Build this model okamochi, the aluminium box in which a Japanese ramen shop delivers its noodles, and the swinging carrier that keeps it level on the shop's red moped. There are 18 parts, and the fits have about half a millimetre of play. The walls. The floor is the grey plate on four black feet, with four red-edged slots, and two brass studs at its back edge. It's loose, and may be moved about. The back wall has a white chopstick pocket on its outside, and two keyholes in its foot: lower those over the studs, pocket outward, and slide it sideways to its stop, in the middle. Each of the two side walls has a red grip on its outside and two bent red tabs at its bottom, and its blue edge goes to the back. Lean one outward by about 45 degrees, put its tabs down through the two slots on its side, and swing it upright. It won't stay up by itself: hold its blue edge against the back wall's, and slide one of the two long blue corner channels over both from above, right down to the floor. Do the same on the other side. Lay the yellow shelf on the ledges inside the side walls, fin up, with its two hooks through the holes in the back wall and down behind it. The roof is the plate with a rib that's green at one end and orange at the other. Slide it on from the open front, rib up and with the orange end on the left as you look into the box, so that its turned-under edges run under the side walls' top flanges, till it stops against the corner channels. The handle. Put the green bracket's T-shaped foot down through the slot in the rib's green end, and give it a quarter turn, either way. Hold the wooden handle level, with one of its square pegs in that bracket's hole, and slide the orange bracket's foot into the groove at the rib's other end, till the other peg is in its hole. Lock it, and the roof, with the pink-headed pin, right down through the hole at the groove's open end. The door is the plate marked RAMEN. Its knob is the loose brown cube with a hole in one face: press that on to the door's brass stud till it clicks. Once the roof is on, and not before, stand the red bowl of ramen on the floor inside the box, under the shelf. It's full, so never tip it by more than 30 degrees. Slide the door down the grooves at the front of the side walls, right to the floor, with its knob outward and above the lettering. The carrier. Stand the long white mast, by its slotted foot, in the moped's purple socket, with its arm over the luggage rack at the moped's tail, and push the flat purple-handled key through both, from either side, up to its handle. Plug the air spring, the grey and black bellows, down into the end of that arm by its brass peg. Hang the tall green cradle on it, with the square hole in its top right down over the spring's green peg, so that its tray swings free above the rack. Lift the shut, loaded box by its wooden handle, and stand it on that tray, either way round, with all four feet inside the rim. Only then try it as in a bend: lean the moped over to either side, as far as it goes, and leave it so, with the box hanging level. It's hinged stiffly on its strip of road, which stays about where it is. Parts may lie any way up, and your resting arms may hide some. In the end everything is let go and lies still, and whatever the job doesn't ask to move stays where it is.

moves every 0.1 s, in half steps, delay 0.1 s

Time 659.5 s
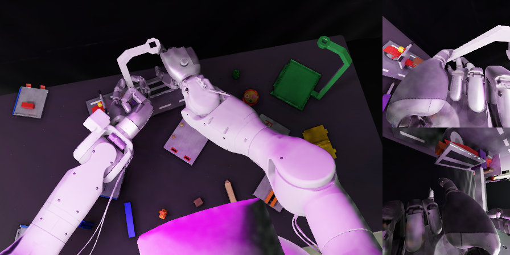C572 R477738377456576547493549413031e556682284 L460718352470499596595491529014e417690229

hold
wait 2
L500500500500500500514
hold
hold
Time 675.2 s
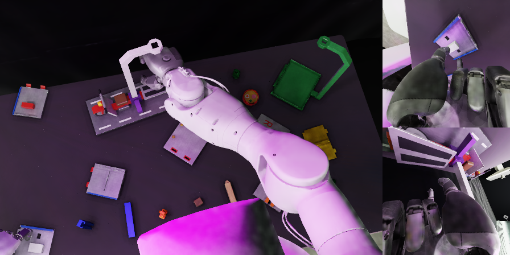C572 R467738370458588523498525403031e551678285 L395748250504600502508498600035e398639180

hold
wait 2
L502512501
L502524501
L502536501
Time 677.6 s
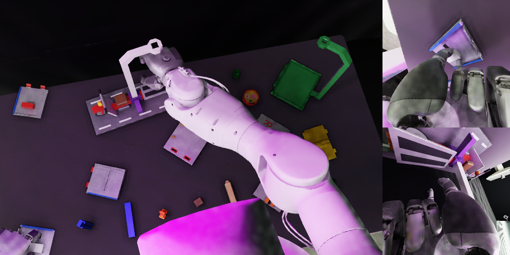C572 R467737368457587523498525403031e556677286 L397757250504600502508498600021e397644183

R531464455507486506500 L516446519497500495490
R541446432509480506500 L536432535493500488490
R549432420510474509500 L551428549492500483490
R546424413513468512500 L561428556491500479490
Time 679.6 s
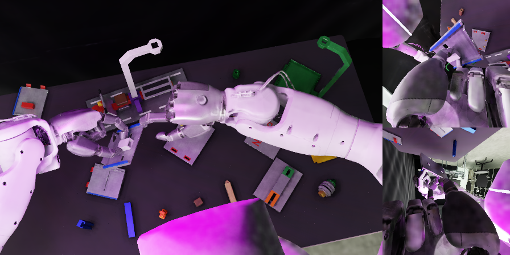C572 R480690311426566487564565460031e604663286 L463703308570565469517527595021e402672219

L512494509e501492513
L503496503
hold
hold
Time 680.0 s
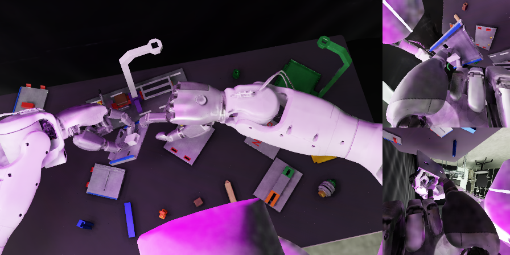C572 R480690311426566487564565460031e603664287 L465703309571563468518527595021e403672222

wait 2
R488512499
R476524496498502501500
R463536492
R455544492
R465532492
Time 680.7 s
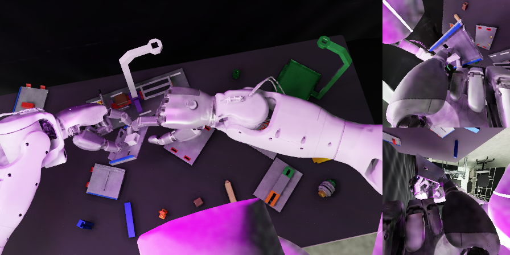C572 R473697310425565487564565459031e598667288 L465703309571563468518527595021e403672222

R477520494
R488510497499500502490
R495502495499500502490
R497500495500500500485
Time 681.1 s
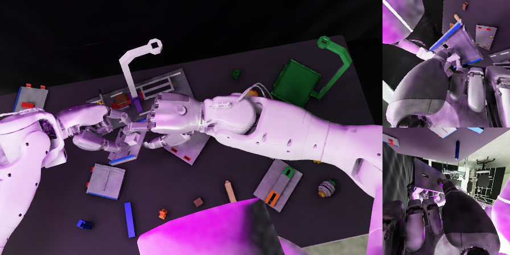C572 R470700309425564487563565459021e594669288 L465703309571563468518527595021e403672222

R497500497500500500490
R498500499500500500487
R500500500500500500487
R500500500500500500488
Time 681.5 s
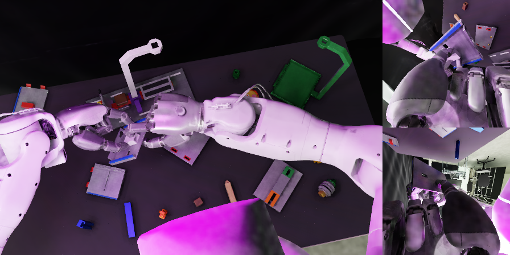C572 R470700309425565487563565459015e594669288 L465703309571563469518527595021e403672222

hold
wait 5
L500500500500500500514
hold
L500500500500500500496
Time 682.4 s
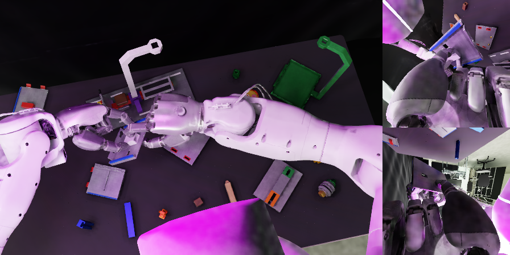C572 R470700309425565487563565459015e594669288 L465703309571563468518527595028e403672222

L499500502500498500490
hold
hold
hold
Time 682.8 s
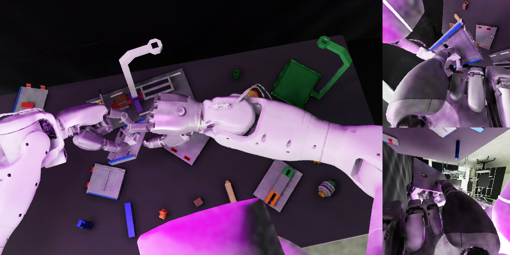C572 R470700309425565487563565459015e594669288 L465703309571563469518527595021e403672222

hold
L496502501500500500517
L494502500500500500517
L494502498499500502509
hold
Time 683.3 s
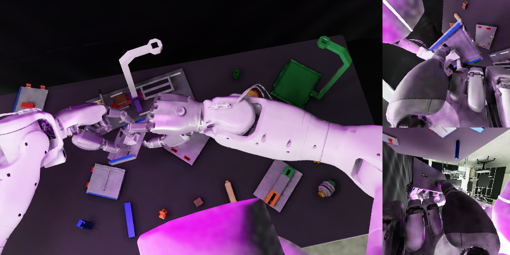C572 R470700309425565487563565459015e594669288 L464703310571563469518527595034e403672222

hold
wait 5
L495496503
L490490506
L478480511
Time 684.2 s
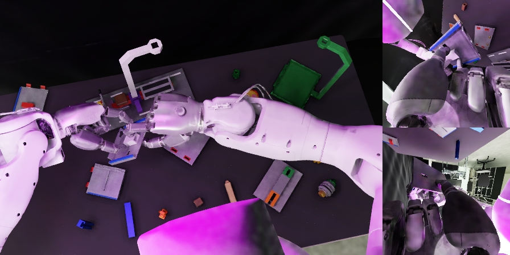C572 R470700309425565487563565459015e594669288 L463702310571564469517527595034e402671222

L472472513
R507512506502502492490 L478476511
R515524514502502484490 L486486506
R531548531501506467490 L493494504
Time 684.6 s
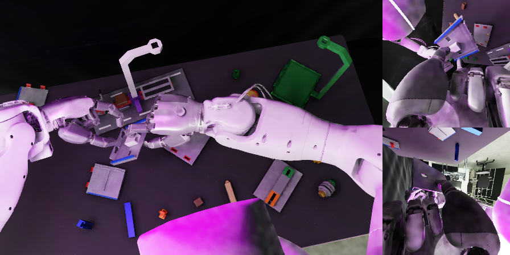C572 R471702310429569488567562459015e594667289 L458698312571564469517527595034e402669223

R544570543500508454490 Le495484503
R548578550497512449490 Le496482501
R550580551496514445490
R549578549496516445490
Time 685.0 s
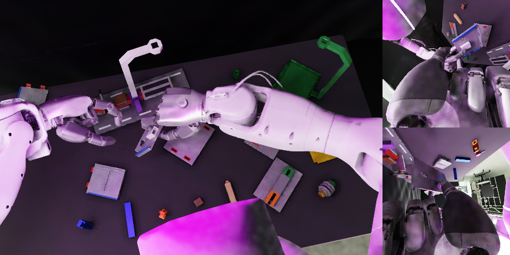C572 R481719320459591491582532452015e593663291 L458698312570564469517527595035e402667224

R547578548496518447490
R536568537496514462490
R524556525497510474490
R511542511497506487490
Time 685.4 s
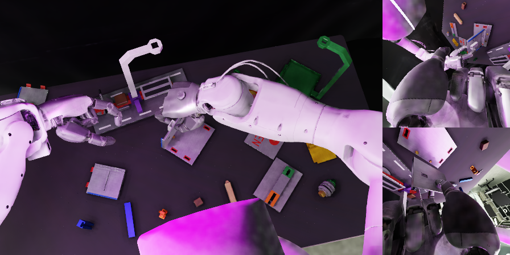C572 R490734328487599491582505443015e587662293 L458697312571564469517527595035e402667224

R501530502
R500516500 Le496488501
R498504499 Le496488501
Re495492503
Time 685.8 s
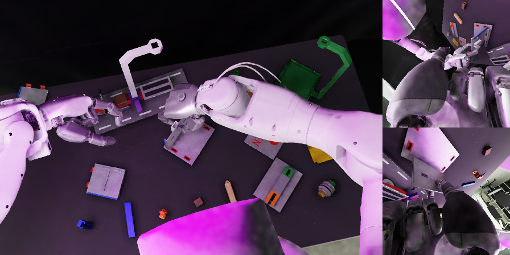C572 R490738328488599490581504442015e585663293 L458697312571563469517527595035e401666224

hold
hold
hold
hold
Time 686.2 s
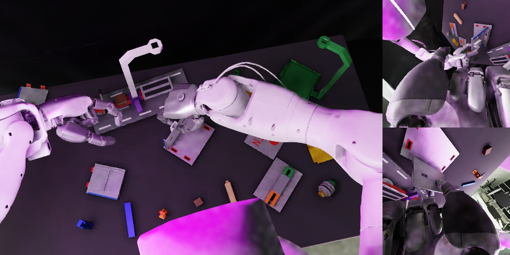C572 R489738328488599490581504442015e585662293 L458697312571564469517527595035e401666224

hold
hold
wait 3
R500498500501500498490
R500504500
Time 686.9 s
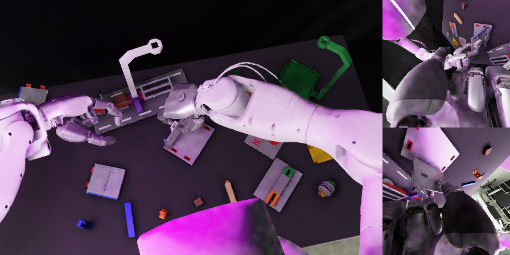C572 R490738329489599491581504442015e584662293 L458697312571563469517527595035e401666224

R500512500
R500516500
R501516498
R501510498
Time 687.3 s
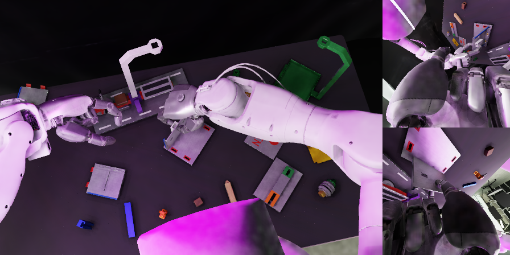C572 R490741329489599491581504442015e584663293 L458697312571563469517527595035e401666224

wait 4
R500502500
R501502502
R501504502
R504504507
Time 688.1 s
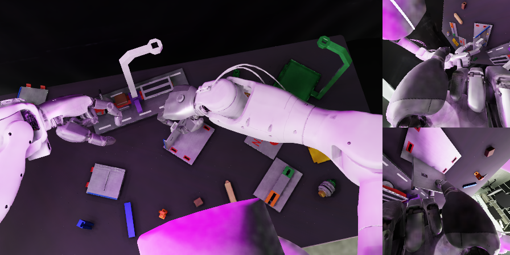C572 R489741329489599490581504442014e583663293 L458697312571563469517527595035e401666224

R508504510
R509502511
R509502511
R508504508
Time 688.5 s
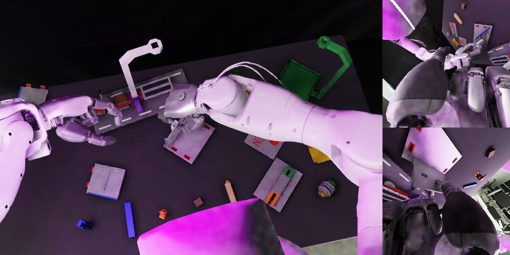C572 R490741331488599490582504442014e583663293 L458697312571563469517527595035e401666224

R505504504
R504502501
R504502501
R504504501
R504504501
R504502501
R504502501
R504502501
R504502501
R504502501
R504502501
R504502501
R508502488501498498490
R514502473501496498490
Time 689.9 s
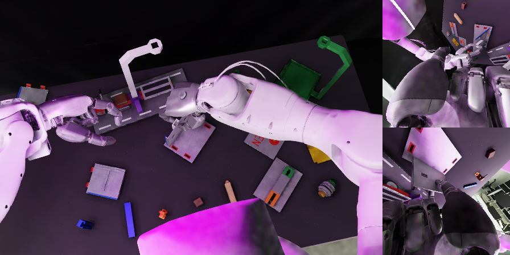C572 R491741330489599491582504442014e585663293 L458697312571563469517527595035e401666224

R520502458498492499490
R524502451498492499490
R525502447498492499490
R525502447500490500490
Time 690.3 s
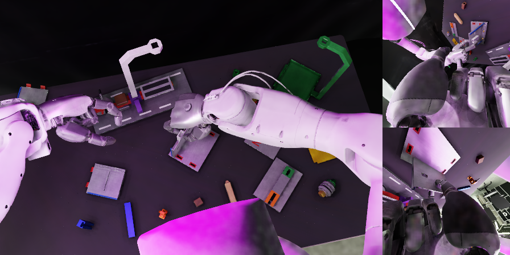C572 R495741320489599490585504447014e591662292 L458697312571563469517527595035e401666224

R523502454500492500490
R521502462499494498490
R516502486
R513502506
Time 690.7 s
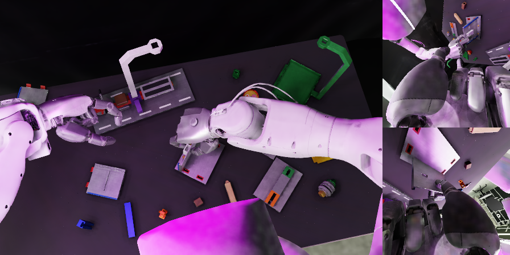C572 R499741313490599489587504452014e595661290 L458697312571563469517527595035e401666224

R508502508
R505502504
R503502503
R503502503
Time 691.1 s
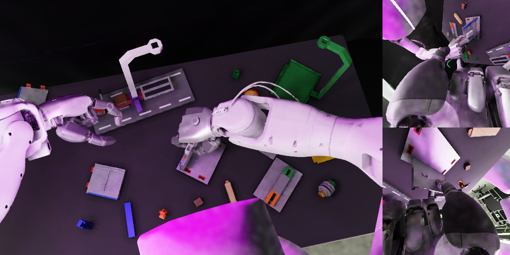C572 R499741314490599489588503452014e596661290 L458697312571563469517527595035e401666224

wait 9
R502502501500500500514
hold
hold
R500500500500500500491
R500500500500500500490
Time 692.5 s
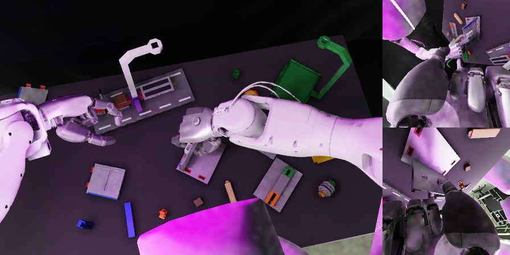C572 R500742314490599489588503452021e596661290 L458697312571563469517527595035e401666224

R500500500500500500495
hold
hold
hold
R501498502500500500515
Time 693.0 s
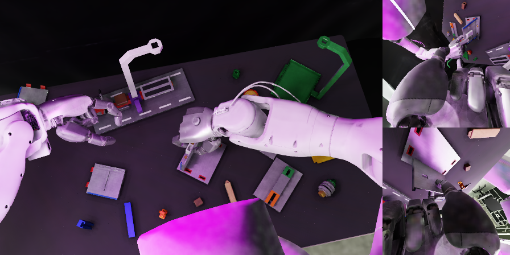C572 R500742314490599489587503452015e596661290 L458697312571563469517527595035e401666224

R505496505500500500515
R503498505500500500508
hold
hold
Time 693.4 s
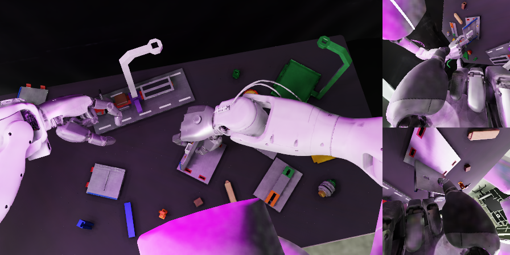C572 R500741315491599489587503451027e596660290 L458697312571563469517527595035e401666223

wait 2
R500490500 L510486494500500494500
R500482500 L518474488499498487500
R503468503 L534446480497492472500
R505460505 L549418472495488459500
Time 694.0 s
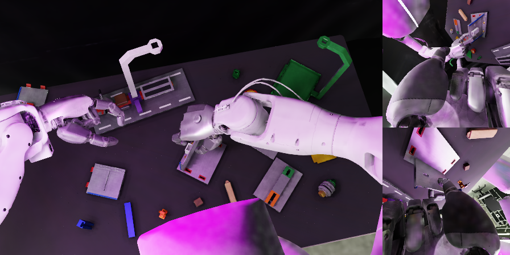C572 R501737315491599489588503452027e597659290 L462690310579554470518526595035e400666220

R505468505 L549400472490480445500
R503478503 L548390478486474436500
R502490501 L530394489478470430500
L513396497469466425500
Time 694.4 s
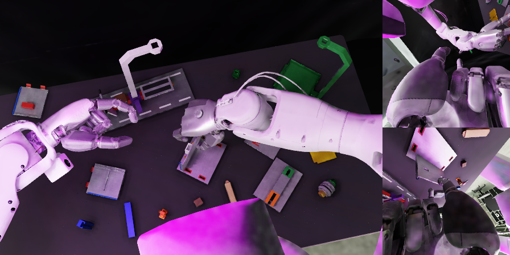C572 R501732316490599489587503452027e599657290 L472666306598508483514528595035e398664211

L492422508462464425500
L475448516457464428500
L463480523450464431491
L454506525448466434491
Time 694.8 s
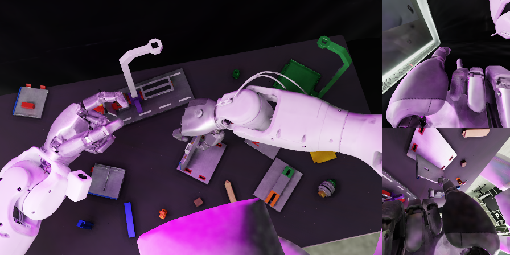C572 R501732316490599489587503452027e599656290 L466654310583449523511555583030e396662202

L452540522443470437490
L454564518441474436495
L461592512438476438493
L469612506436480437495
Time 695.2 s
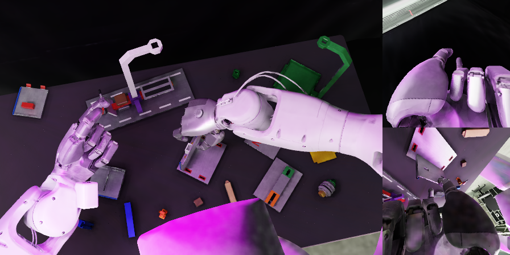C572 R501732316490599489587503452027e599656290 L457667314550436559527576559019e396662198

L482624497438484440493
L494628490439488442495
L509628484441490443495
L519628476445494444500
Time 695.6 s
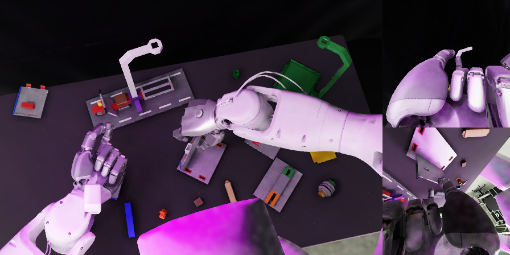C572 R501732316490599489587503452027e599656290 L455694312517456588559577527009e397665198

L529626471447496444500
L536620468449496443500
L549616464450498441494
L557612459450498439494
